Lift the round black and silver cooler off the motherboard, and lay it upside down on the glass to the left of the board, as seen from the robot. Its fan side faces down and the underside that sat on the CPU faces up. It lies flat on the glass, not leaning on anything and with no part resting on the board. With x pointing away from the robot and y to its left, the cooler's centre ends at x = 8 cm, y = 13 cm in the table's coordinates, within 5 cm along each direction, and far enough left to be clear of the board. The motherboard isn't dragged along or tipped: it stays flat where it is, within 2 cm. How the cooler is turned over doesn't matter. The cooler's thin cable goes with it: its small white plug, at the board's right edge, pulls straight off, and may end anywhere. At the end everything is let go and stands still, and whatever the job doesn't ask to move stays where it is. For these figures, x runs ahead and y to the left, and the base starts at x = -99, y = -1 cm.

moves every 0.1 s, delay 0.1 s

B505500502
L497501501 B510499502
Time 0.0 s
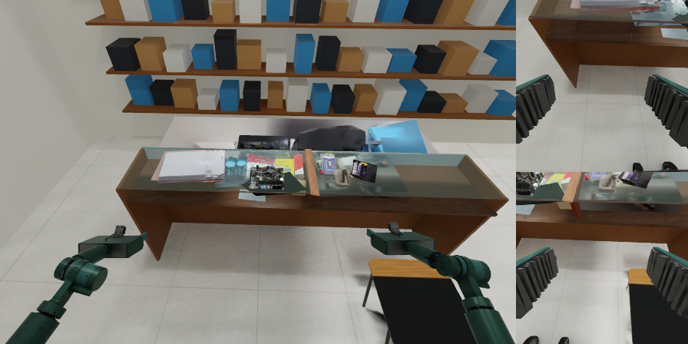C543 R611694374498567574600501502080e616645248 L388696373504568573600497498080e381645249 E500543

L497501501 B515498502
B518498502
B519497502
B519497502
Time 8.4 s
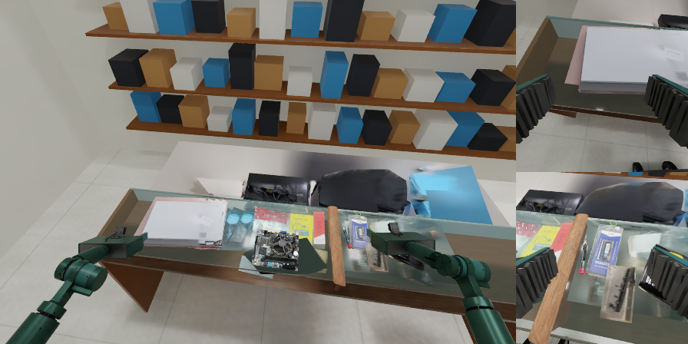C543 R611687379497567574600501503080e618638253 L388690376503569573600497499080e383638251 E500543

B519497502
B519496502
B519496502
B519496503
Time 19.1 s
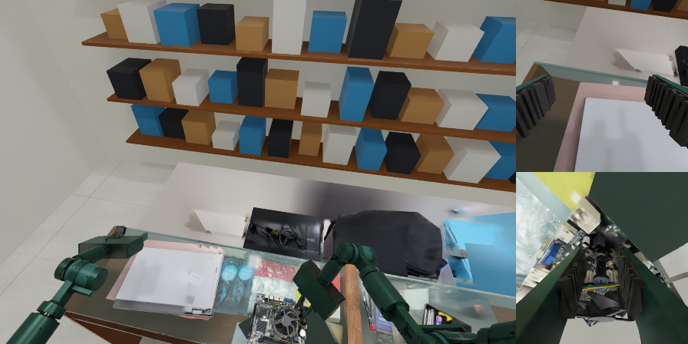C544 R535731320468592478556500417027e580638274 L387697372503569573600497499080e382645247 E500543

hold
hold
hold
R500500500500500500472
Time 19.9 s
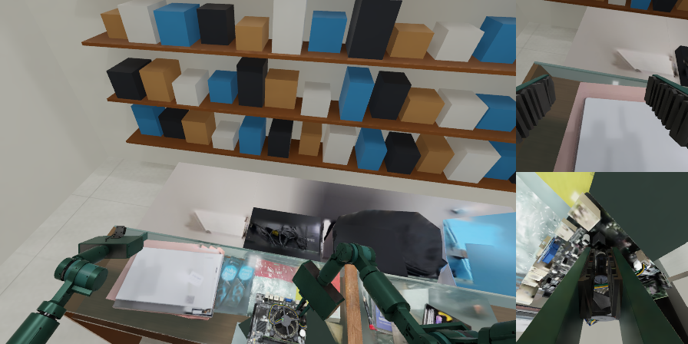C544 R536731320469592479556500417011e581638274 L387697372503569573600497499080e382645247 E500543

R499500500500500500489
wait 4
R501494500 L505500496500502499460
R502488500 L510499492500504497460
R501487499 L511499491499504497460
R501488500 L511499492499504497471
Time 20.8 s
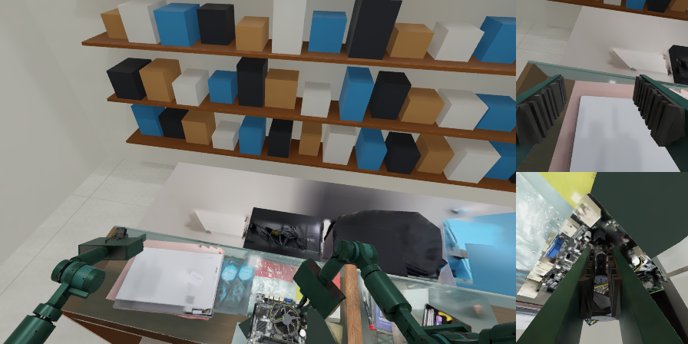C544 R537728320469593479556500417011e582639272 L391697370508569572600494495048e380645245 E500543

R505490498 L511499492500504497482
R508491497 L511499492500504497493
R508490497e512504495 L511498492499504497500
R508491496e513504496 L511498492499504497500
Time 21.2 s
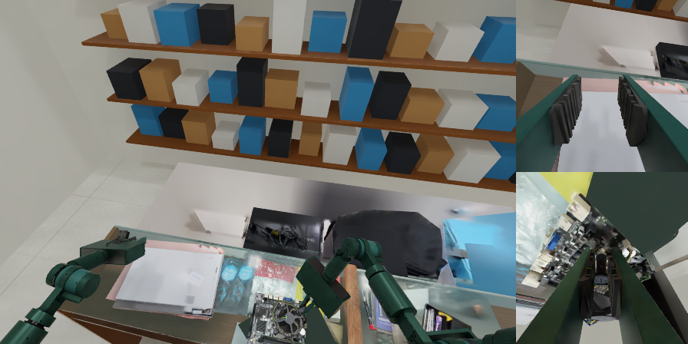C544 R539723319469592479555500417011e584640270 L396696367516568571599489489031e376644243 E500543

R509492496 L511499491500505497500
R509491497 L511499491500505497500
R507490494 L511499492499504497500
R504490492 L511499492499504497500
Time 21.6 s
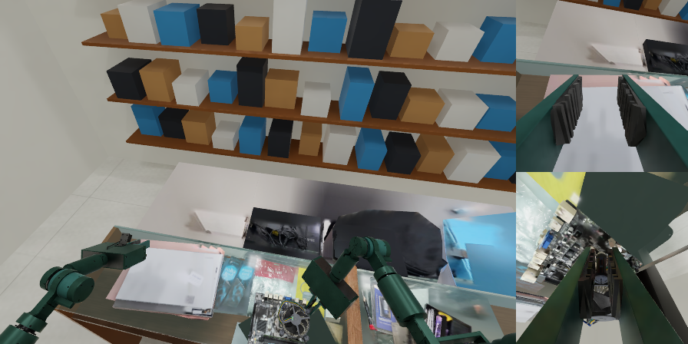C544 R543719318469593479556500417011e588642268 L401695363524568569597484482030e372643241 E500543

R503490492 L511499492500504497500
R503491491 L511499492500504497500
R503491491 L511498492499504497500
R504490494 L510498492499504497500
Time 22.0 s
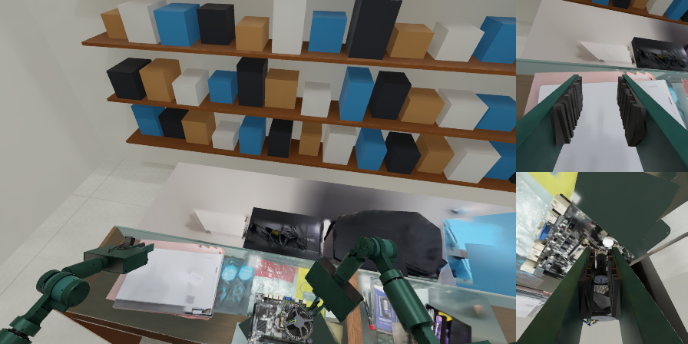C544 R544715314468592479556500417005e589643264 L406695360531567567595480476030e369642239 E500543

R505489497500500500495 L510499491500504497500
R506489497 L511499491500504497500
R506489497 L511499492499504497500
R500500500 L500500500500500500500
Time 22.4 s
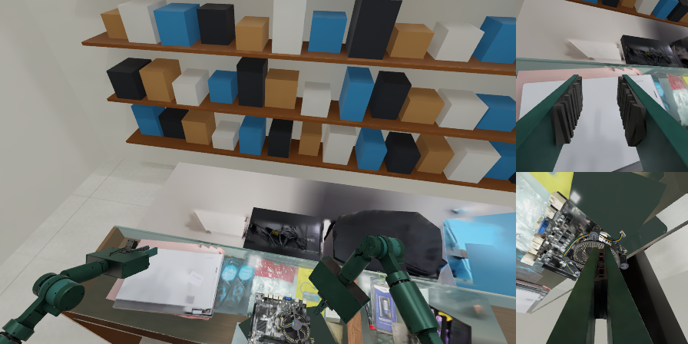C544 R546710313469593479556500417000e590643263 L410694356539566564592475470030e366642238 E500543

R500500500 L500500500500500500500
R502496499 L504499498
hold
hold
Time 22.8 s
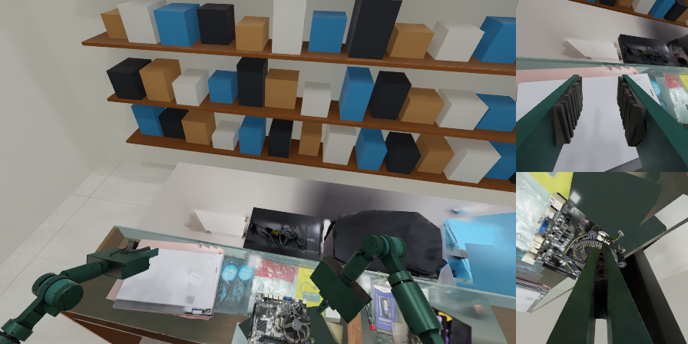C544 R546710313469593479556500417000e590643263 L410694356539566564592475470030e366641239 E500543

hold
R501503504498500500540
R503506506496500500540
R503506507496501500540
R502505507497501500538
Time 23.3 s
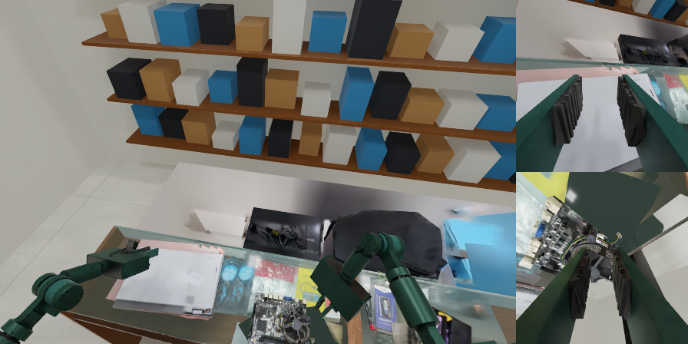C544 R547712314469591474555495417030e590642266 L410694356539566564592475470030e366641239 E500543

R502505506497500501527
R502504505497500501516
R502502504
R502502504498500500500
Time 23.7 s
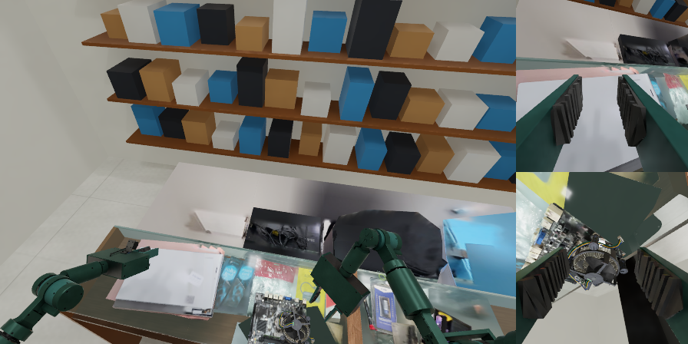C544 R548714316468590471555493417058e590641271 L410694356539566564592475470030e366641239 E500543

R502503504
R501503505498500500500
R501503503
R501502504498501500500
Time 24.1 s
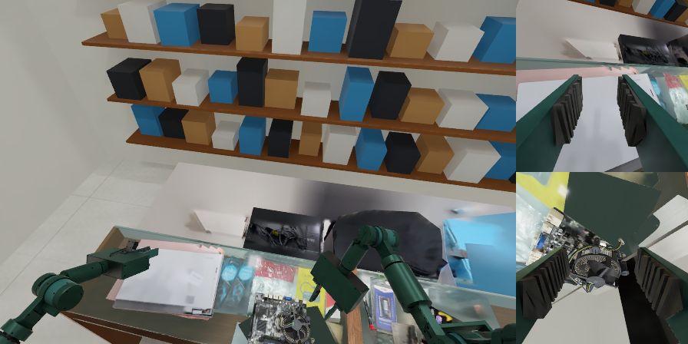C544 R549715317468589468555490417058e590640275 L410694356539566564592475470030e366641239 E500543

R502503503
R502502504499500500500
R501503503498500500500
R501502504
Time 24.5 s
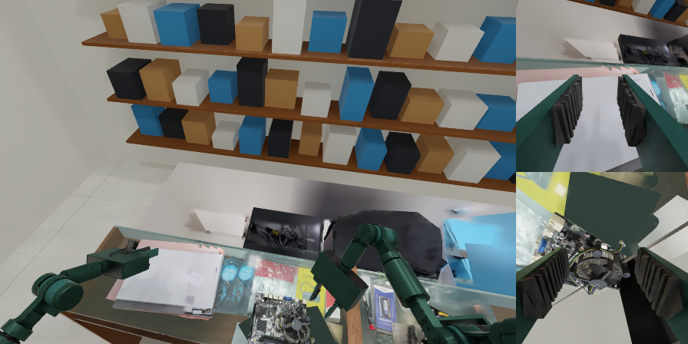C544 R549716319467588466554487417058e590639278 L410694356539566564592475470030e366641239 E500543

R502502503498500500500
R502503503
R501503504498500500500
R501502503
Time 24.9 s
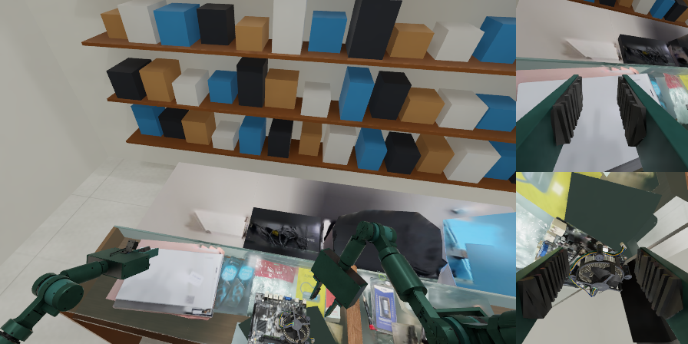C544 R550718320467587463554485417058e590638281 L410694356539566564592475470030e366641239 E500543

R501500502
hold
hold
hold
R497505499500500501469
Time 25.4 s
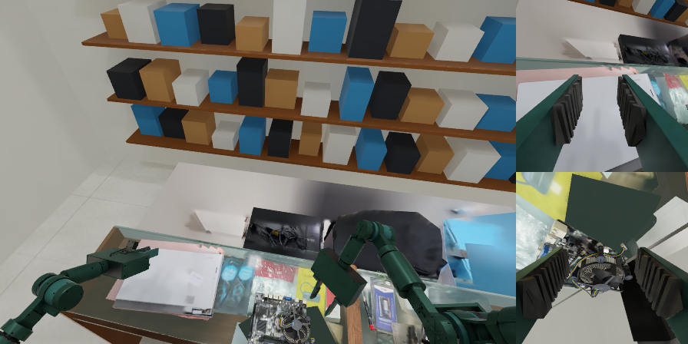C544 R550718320467587463554485417058e590637282 L410694356539566564592475470030e366641239 E500543

R495510496499500501469
R495512495499500501478
R495511496500500500489
R496509496
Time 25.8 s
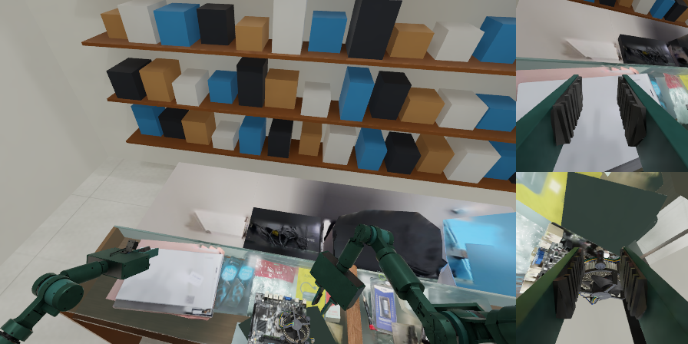C544 R549722319467586462554485417029e590637283 L410694356539566564592475470030e366641239 E500543

R496509496
R496508496
R497507497
R498507497
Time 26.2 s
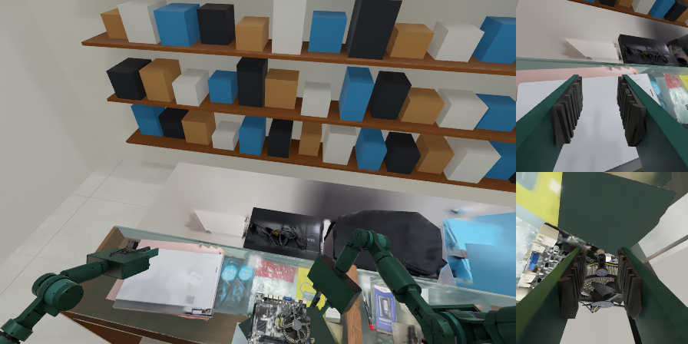C544 R547726317467586462553484417027e589637282 L410694356539566564592475470030e366641239 E500543

R498506498
R497505498
R497505498
R498504498
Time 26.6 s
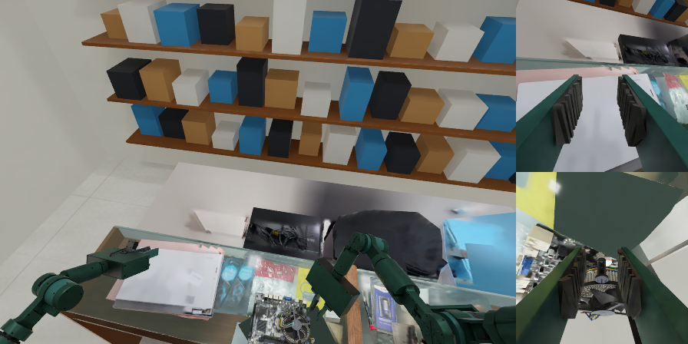C544 R546728316467586462553484417027e588637282 L410694356539566564592475470030e366641239 E500543

R499504498
R499504498500500501500
R498503498
R498503499
